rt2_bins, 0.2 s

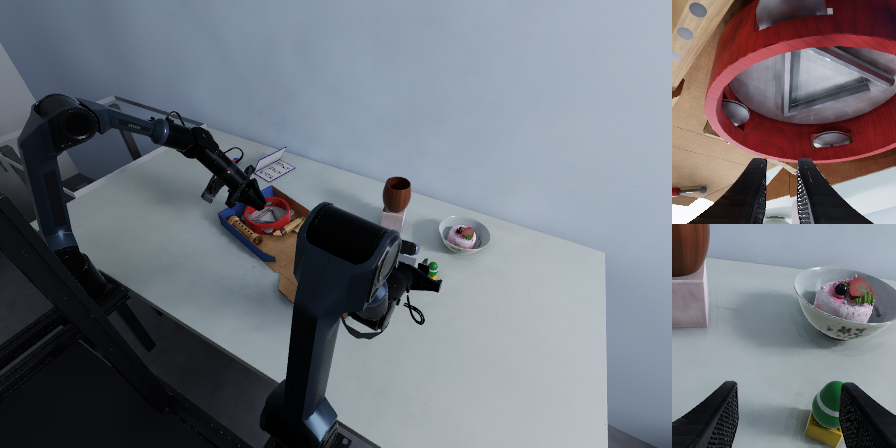R 413 -310 86, 94 -2 -33, 2 -99 12, 50. L 397 125 78, 24 -54 -81, 92 40 0, 16. Camera -109 -429 657, 63 39 -67, 52 -85 0

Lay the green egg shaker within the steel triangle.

0 121 122 124 135 132 119 126 128 128 128 128 128 128 213
